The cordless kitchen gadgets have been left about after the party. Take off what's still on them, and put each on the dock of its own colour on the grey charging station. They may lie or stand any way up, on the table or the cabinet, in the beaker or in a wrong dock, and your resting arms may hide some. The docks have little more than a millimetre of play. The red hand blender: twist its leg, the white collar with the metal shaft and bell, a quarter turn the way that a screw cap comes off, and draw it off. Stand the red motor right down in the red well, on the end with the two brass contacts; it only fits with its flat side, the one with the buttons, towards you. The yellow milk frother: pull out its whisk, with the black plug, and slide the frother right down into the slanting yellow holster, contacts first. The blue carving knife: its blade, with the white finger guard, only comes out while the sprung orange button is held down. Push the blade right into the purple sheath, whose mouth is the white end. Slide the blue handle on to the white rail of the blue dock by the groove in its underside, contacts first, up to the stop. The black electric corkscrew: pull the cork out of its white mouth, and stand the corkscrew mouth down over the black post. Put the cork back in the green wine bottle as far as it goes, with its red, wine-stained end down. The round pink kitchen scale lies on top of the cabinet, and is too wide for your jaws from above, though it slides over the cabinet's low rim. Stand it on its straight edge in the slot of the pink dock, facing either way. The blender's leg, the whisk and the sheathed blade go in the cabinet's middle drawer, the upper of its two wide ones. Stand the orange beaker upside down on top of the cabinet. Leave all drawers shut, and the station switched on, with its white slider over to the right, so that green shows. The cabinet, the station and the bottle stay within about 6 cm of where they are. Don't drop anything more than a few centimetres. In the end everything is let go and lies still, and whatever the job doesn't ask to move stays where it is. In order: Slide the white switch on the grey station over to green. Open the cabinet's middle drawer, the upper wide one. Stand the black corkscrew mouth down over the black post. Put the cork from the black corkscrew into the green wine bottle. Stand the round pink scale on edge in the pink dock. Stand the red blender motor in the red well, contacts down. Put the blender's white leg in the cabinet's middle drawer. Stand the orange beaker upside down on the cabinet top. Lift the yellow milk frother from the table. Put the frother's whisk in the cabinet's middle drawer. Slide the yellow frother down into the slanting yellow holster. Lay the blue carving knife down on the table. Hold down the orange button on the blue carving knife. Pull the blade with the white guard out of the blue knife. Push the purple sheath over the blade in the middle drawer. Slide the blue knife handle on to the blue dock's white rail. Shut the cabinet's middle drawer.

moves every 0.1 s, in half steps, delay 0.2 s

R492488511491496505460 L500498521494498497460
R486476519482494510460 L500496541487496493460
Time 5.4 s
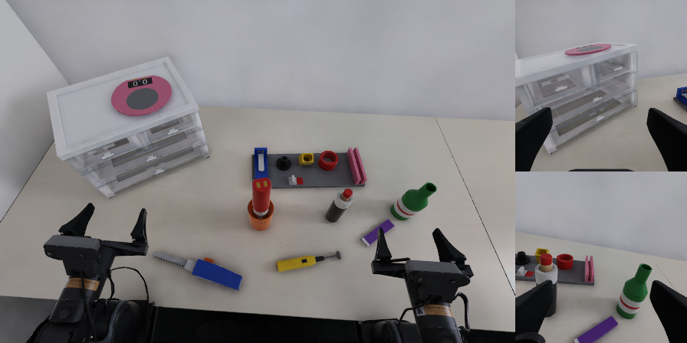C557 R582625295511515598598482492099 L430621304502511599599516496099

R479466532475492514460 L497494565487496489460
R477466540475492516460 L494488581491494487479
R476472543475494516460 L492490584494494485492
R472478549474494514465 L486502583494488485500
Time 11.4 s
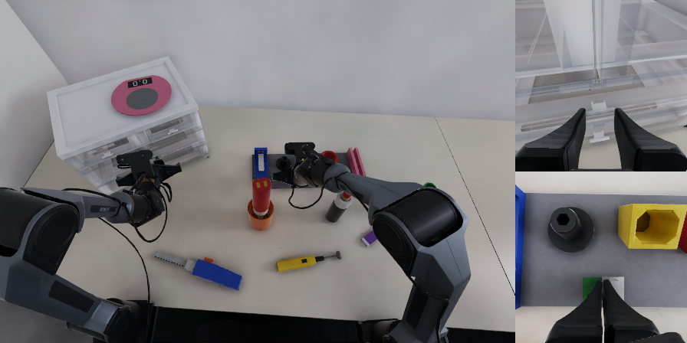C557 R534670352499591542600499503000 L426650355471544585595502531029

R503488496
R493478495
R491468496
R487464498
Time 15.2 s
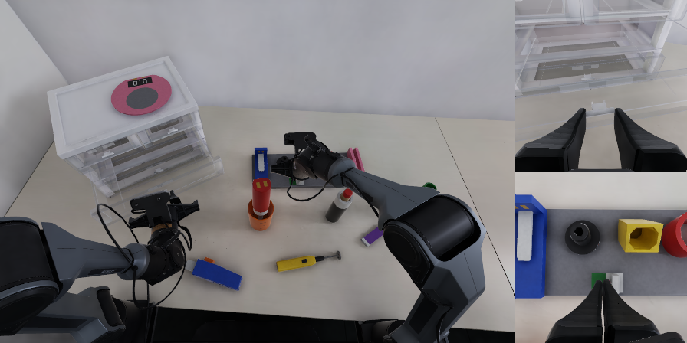C557 R533659352500591542600500502000 L442650326471543585595501531029

L497500490500502500521
L495500491500502500521
L495500491500502500517
L493496492
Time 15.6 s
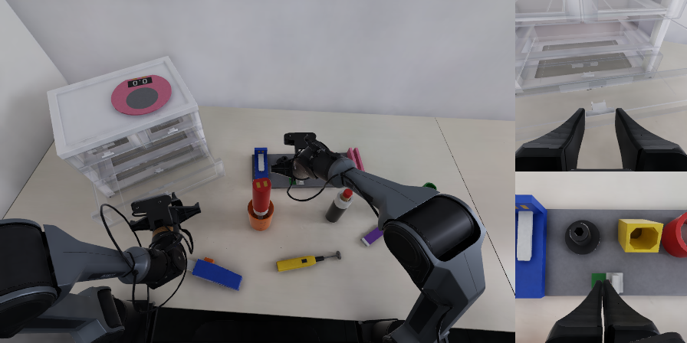C557 R533659352500591542600500502000 L443651325472544585595500531046

L494494494
L496494497
L496494500
L501492493
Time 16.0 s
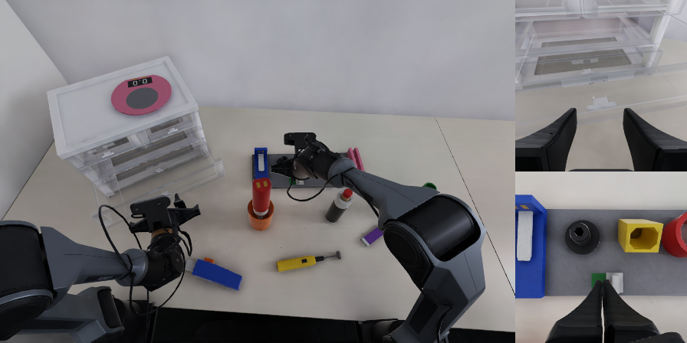C557 R533659352500591542600500502000 L443651324473545585595501530048

L504488486
L504488482
L501492486
L501494486
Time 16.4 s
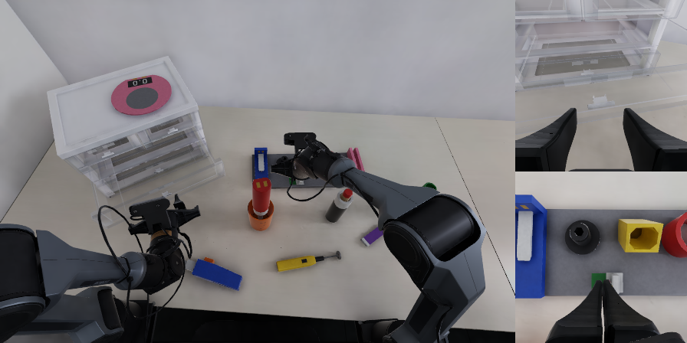C557 R533659352500591542600500502000 L443649323473544586595499531048

L501494486
L503492485
L501492486
L501494490
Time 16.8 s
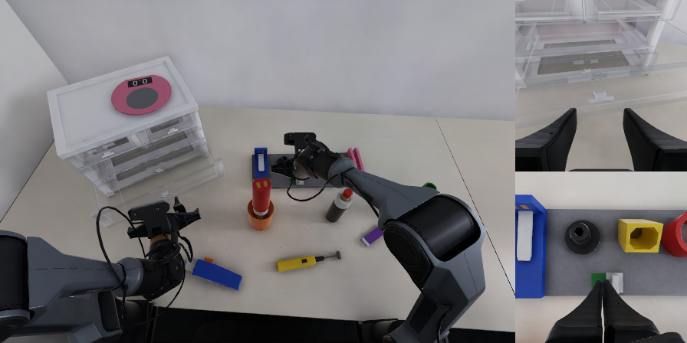C557 R533659352500591542600500502000 L444648320473544586595499531048

L500498496
hold
hold
hold
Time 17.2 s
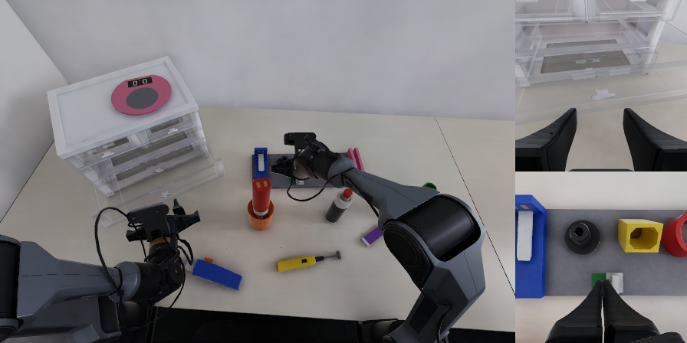C557 R533659352500591542600500502000 L444648319472544585595500531048

R517492514503504501500 L519496494498510501524
R533482527504508503500 L538492486496520502524
R553464526506514503500 L558492482496530502513
R567450522509516504500 L570494482498534501500
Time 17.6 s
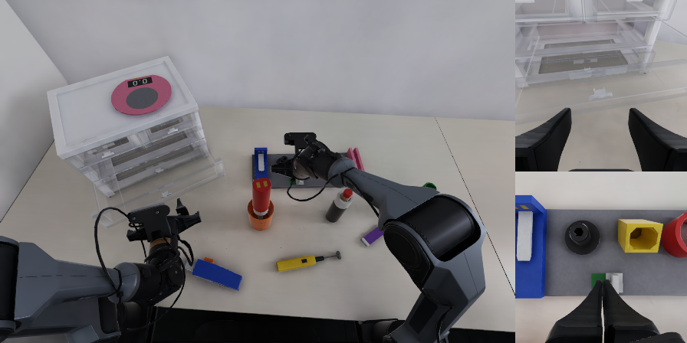C557 R534659353500591542600500501000 L447647318476544587596500526070

R563448515509516504500 L569496485497532499500
R566450504509516504500 L577498487497534499500
R568452495509516504500 L586498489497536499500
R569450489509516504500 L593498490496536497500
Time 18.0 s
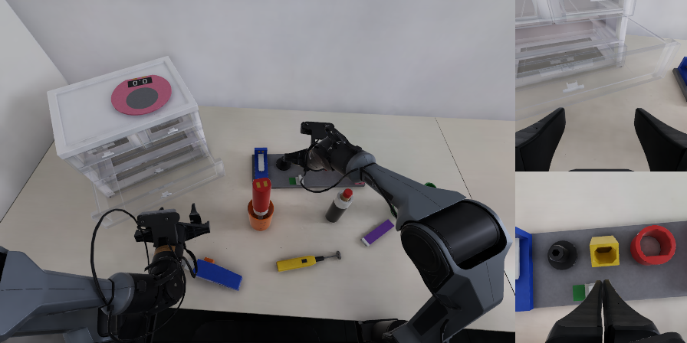C557 R544650356502588548600502492000 L455646315489544589599502511071

R569448489512518505500 L597498490496536497500
R571448488512518505500 L600498486496536500500
R569448489512518505500 L600498486496538502500
R570448491514518504500 L602498482496538502500
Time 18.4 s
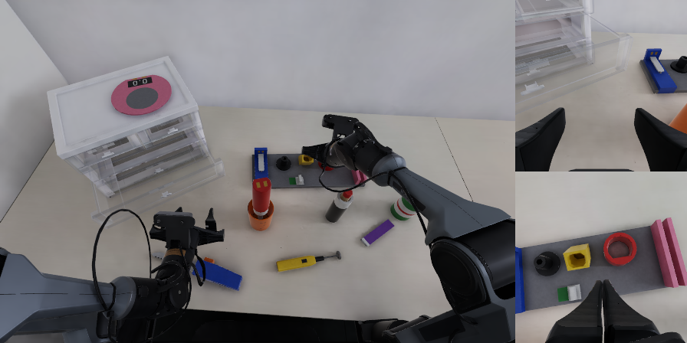C557 R555641354504585552598505483000 L469645313506545589600500493071

R571448488515520506500 L603498480496538502500
R568450487515520506500 L600498479496538502500
R567450488514518504500 L601498476497538504500
R565450489514518504500 L601498472497538504500
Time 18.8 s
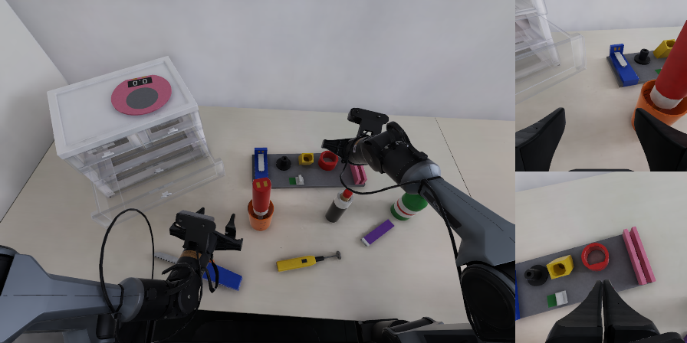C557 R567632351508581558596509473000 L483644311522546586597500475071

R560452490514516504500 L600498470497538504500
R550464491509514504500 L599502468496536502500
R537474493506510503500 L601504467498536501500
R531482494505508502500 L601504467498538501500
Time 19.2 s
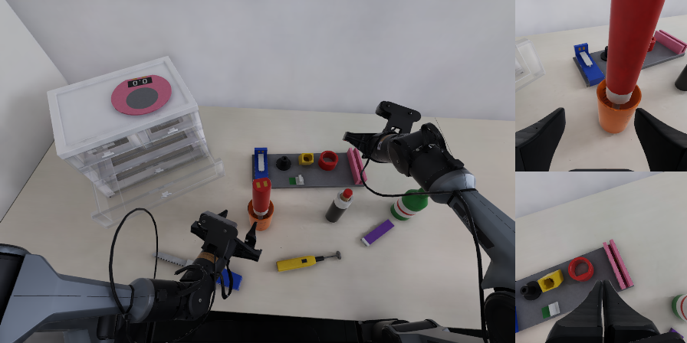C557 R576624349513577563593514465000 L497644307537547580590501457071

R520490496 L604506473498536501500
R512496498 L604506477497534499500
R505500502 L603508484497532499500
R504500503 L572506490497522499500
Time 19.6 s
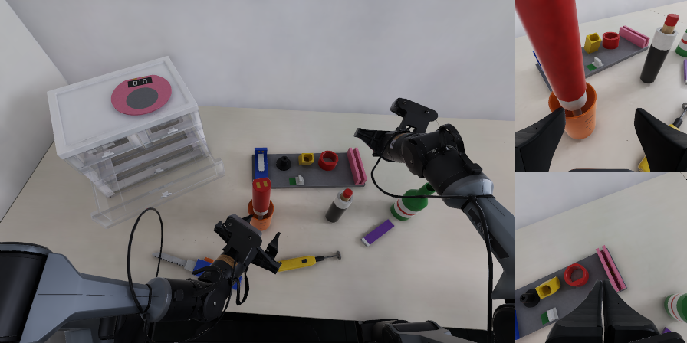C557 R579621349514575564591515462000 L512644302551548571581502441071

R505500502 L571510500499520498500
R504500503 L579512507499520498500
L593514511498522496500
L573510508497518499500
